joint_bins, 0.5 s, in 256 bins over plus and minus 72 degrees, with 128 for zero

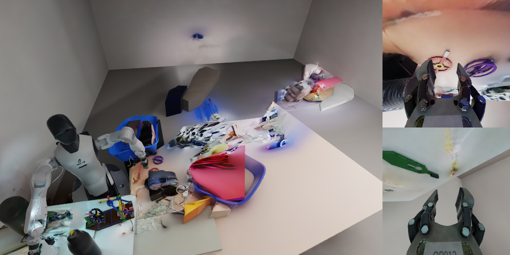R joints -155 93 63 -74 -28 -16 -9, 575 -452 127, 38 -38 -84, 88 44 20, 45. L joints -37 -54 136 -123 88 20 -7, 138 534 60, 9 14 -99, -85 53 0, 52. Camera 1532 217 1658, -66 42 -62, 53 85 0

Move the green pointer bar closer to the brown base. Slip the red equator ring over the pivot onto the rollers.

128 127 121 118 89 155 120 94 128 128 128 128 128 128 128 107
